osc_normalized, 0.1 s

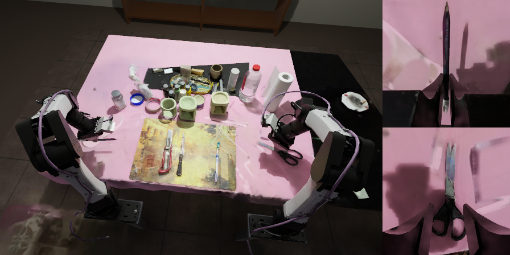R 334 -338 59, 10 33 -94, 94 -35 -2, 42. L 266 452 70, 4 -33 -94, -99 -14 1, 8. Camera -101 20 845, 52 3 -85, 10 -99 2

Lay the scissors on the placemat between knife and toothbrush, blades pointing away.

[0.003, 0.005, -0.047, 0.000, 0.000, 0.000, 0.03, -0.001, -0.047, 0.010, 0.001, -0.004, 0.041, 1.00]
